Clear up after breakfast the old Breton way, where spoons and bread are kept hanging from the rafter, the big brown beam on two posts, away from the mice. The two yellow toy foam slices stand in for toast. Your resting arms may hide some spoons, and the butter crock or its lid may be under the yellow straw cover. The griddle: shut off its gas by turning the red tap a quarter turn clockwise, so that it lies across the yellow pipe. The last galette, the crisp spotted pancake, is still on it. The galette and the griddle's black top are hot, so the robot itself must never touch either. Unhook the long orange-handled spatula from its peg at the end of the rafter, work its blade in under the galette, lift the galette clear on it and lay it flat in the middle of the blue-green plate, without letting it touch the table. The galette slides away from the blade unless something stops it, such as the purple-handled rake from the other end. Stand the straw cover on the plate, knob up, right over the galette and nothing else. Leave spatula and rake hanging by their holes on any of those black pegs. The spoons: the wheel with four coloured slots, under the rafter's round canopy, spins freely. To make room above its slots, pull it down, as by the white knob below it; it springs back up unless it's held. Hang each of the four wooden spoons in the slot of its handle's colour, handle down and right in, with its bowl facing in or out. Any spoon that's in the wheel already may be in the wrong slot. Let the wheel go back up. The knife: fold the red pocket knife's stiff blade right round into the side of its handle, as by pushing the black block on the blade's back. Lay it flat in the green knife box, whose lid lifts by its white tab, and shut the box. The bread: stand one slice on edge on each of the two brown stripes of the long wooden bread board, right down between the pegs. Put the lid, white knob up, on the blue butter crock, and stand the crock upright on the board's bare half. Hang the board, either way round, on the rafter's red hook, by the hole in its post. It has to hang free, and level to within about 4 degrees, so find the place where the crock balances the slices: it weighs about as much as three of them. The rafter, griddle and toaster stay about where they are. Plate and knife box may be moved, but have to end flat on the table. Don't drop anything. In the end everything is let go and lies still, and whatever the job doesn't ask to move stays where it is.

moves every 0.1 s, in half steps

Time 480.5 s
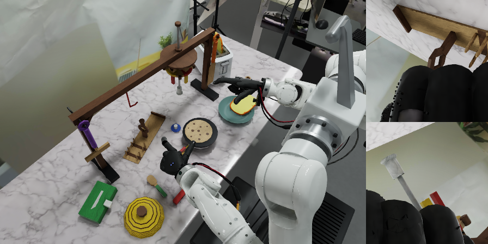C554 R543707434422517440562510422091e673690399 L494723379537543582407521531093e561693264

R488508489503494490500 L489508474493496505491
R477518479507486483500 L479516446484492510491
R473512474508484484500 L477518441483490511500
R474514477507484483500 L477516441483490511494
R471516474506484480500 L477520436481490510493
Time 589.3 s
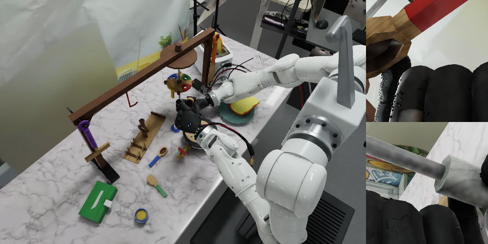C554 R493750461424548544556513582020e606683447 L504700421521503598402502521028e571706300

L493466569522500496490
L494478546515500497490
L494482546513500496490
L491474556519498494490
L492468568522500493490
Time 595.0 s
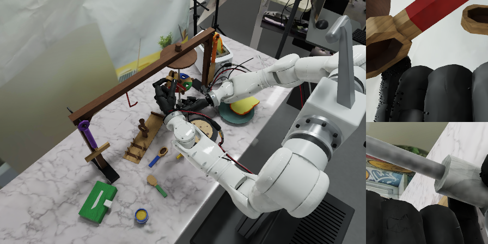C554 R493750461424548544556513582020e606683447 L484688439531437571434540564028e554706327

L467510528
L472506524
L476504519
L481504515
L486504510
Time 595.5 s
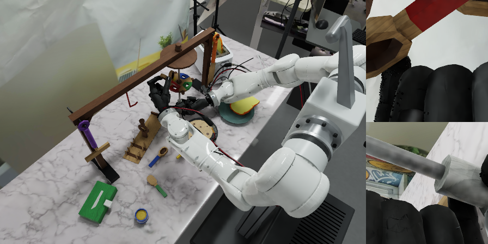C554 R493750461424548544556513582020e606683447 L479690444530437571434540563028e548704332

L486502509
L486500509503498499490
L487500511e478496502
L487502511e477496501
L495502506
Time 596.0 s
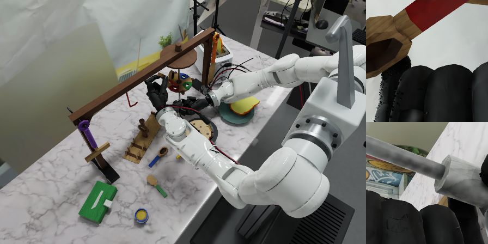C554 R493750461424548544556513582020e606683447 L476691447529436571434540563028e545703333

hold
hold
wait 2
L496506500
L496512500
L497512501
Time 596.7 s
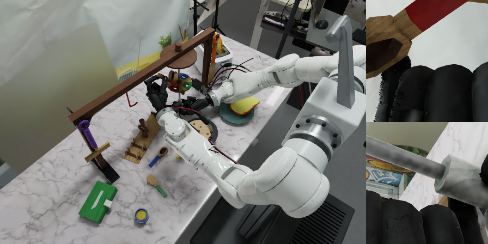C554 R493750461424548544556513582020e606683447 L476692447529436571434540563028e544702333

L494510499
L489510499
L490506497
L491504500500502500490
L488504501500504500490
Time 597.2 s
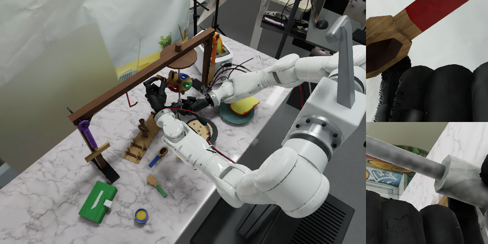C554 R493750461424548544556513582020e606683447 L474694447530436571434540564028e542702333

L488504501
L496498503497500510490
L504494505493500519490
L504496502494500512490
L504496500496498512490
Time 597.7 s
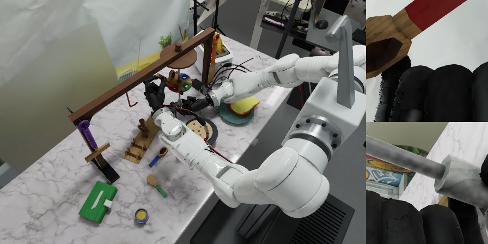C554 R493750461424548544556513582020e606683447 L474693448536441572431536563028e540701333

L508496502494498515490
L511496501493498519490
L512496502493498519490
L506500501496498512490
L506500501497498510490
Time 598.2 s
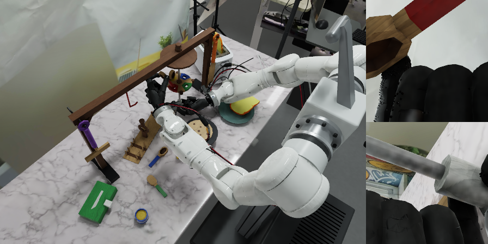C554 R493750461424548544556513582020e606683447 L477692449542449575426529561028e539702332

L510498503494498515490
L512496502493498517490
L512496502493498517490
L506498501494498511490
L506500501496500512490
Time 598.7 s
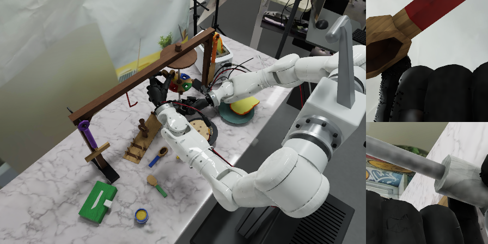C554 R493750461424548544556513582020e606683447 L479690450547459578422522559028e539702330

L510500503494500515490
L512500504495502518490
L512500504495502518490
L512500504495502518490
L513498505494502520490
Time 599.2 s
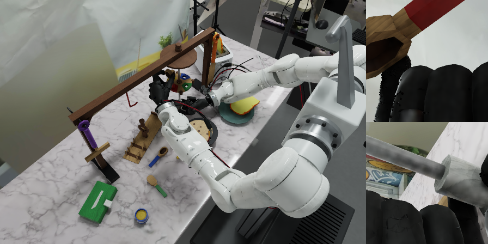C554 R493750461424548544556513582020e606683447 L483691451554470579420512559028e537702329

L513498505494502520490
L512498504495502518490
L509504505497504514490
L504508505499504511490
L503512504498504508490
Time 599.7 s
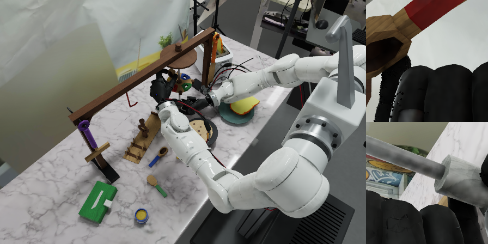C554 R493750461424548544556513582020e606683447 L485691452560479578421504561028e535701328

L502514501497502505490
L502514501
L500516500
L500518500
L499518502
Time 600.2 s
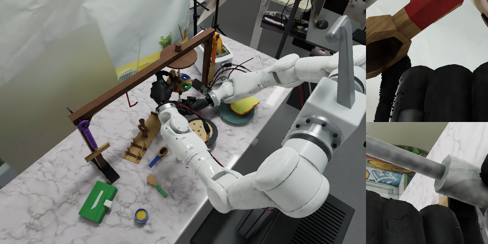C554 R493750461424548544556513582020e606683447 L485695452560481577422503562028e534701328

L499516502
L499510502
L502512501
L502514501
L502516501
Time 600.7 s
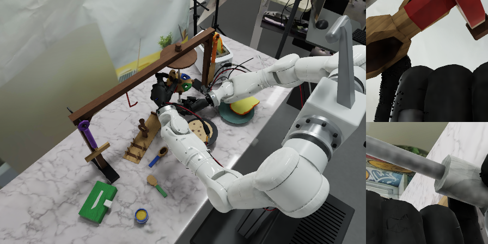C554 R493750461424548544556513582020e606683447 L485698452560481577421503562028e534701329

L501516503
L501516503
L501516503
L502512501
L502512501
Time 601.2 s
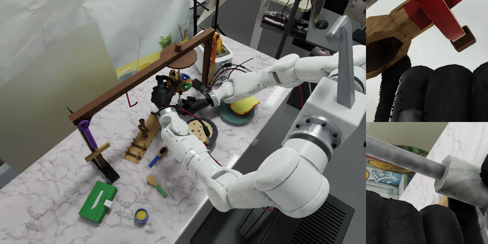C554 R493750461424548544556513582020e606683447 L486701452560481577421503562028e534701329

L501512503
L501516503
L501514503
L502516501
L502516501
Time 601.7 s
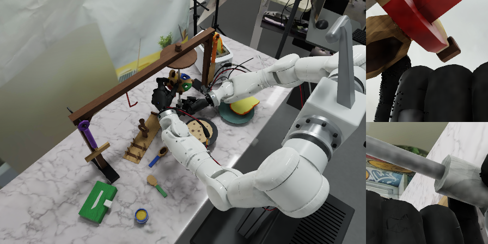C554 R493750461424548544556513582020e606683447 L486705452560481577421503562028e534701330

L501512503
L501506503
hold
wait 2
L502500501500502500516
L502500501500502500516
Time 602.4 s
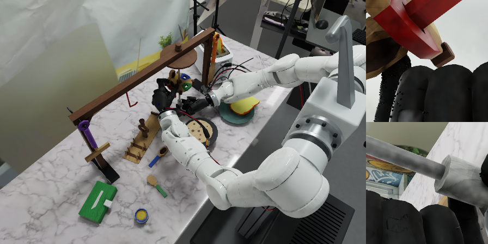C554 R493750461424548544556513582020e606683447 L486706452561481577422503562031e534700330

L500500500500500500514
hold
hold
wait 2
L487496477500500500505
L476492456500500500505
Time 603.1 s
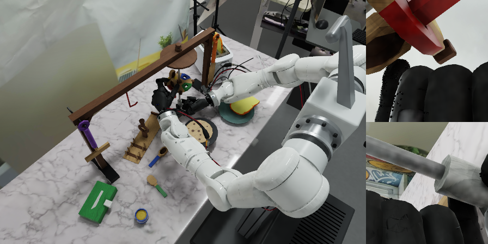C554 R493750461424548544556513582020e606683447 L485705450561481577422503563040e534701328

L471494435
L478496430
L483500442
L507510447
L530518446
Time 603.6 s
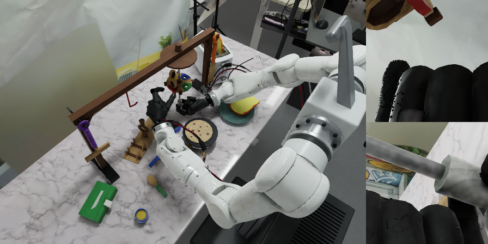C554 R493750461424548544556513582020e606683447 L483706435561481577422503562041e536704316

L539528442
L534528439494496499500
L532530438489492499500
L523520456491494500500
L515520458487492500500
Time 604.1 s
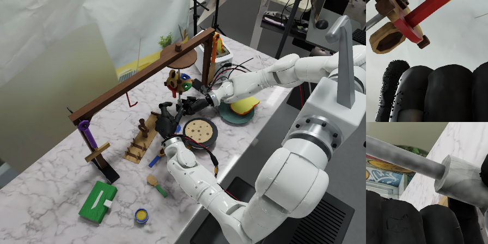C554 R493750461424548544556513582020e606683447 L490713422557486581419507558041e546707302

L510524451479486501500
L507530443473484500500e550498447
L506526445471482499500e549496453
L498522447470480500500
L499524450469482499500
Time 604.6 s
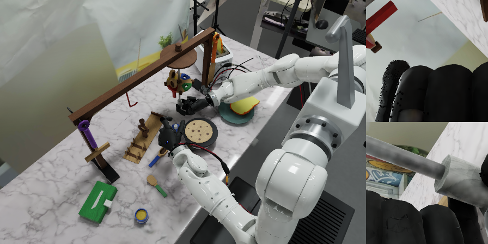C554 R493750461424548544556513582020e606683447 L491720409543508590411521541041e556706290

L498522452469480499500
L498522452469480499500
L500522453469482499500
L497524453469482499500
L499524454469480499500
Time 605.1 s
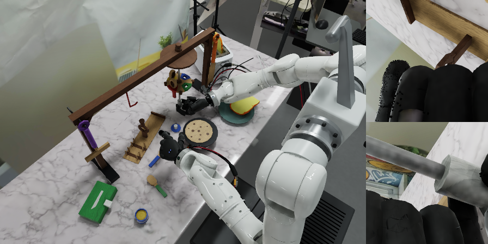C554 R493750461424548544556513582020e606683447 L489727396526535590406530516041e560704284

L499524454469480499500
L500524457469482499500
L500524457469482499500
L500524457469482499500
L499524459469482499500
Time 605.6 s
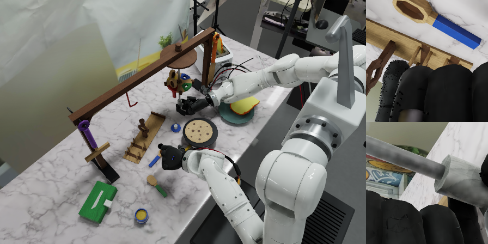C554 R493750461424548544556513582020e606683447 L488735384510560579406531489041e560703282

L496524460469482499500e503508520
L494524461469482499500e506510528
L491526461470480498505
L485526463469480499505
L482528466469480499500e513516552
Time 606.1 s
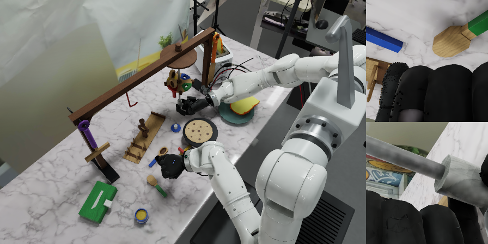C554 R493750461424548544556513582020e606683447 L485741372497581558410523464044e558705287

L484532467470480498500e524516562
L476534465468480497500
L468532465468480497500
L466528473472480497500e523508582
L471526478476484499500e535504584
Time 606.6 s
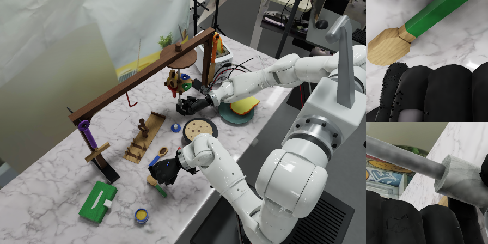C554 R493750461424548544556513582020e606683447 L478748364490594532418511444045e562708304

L479526480481486497500
L485516485489492499500
L487510491492494498500e522496545
L487510491489492499500e528494555
L489512490492492498500
